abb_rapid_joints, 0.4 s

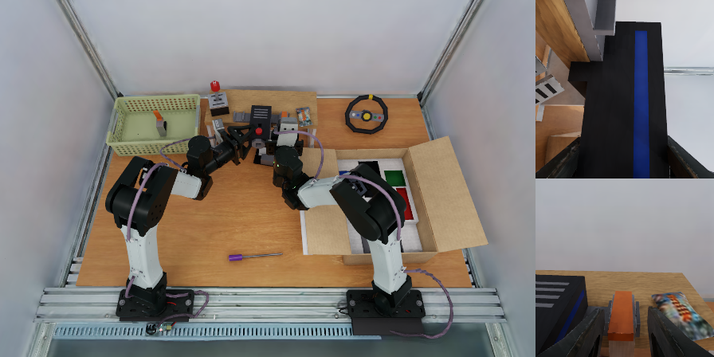R joints 43 117 60 61 45 -3, 463 -43 196, 100 -4 4, -4 -100 0, 30. L joints -20 114 49 65 29 -90, 447 52 172, 66 -76 0, 0 0 100, 46. Camera -167 3 961, 50 0 -86, 0 -100 0
T_ROB_R: MoveAbsJ [42.7,117.5,60.0,60.8,45.0,-2.7], vmax, fine, tool0;
T_ROB_R: g_MoveTo 30.3;
T_ROB_L: MoveAbsJ [-20.4,113.6,48.8,64.8,28.6,-90.3], vmax, fine, tool0;
T_ROB_L: g_MoveTo 46.4;

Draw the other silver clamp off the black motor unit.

T_ROB_R: MoveAbsJ [42.4,118.9,61.1,59.9,44.3,-2.7], vmax, fine, tool0;
T_ROB_R: g_MoveTo 29.8;
T_ROB_L: g_MoveTo 30.4;
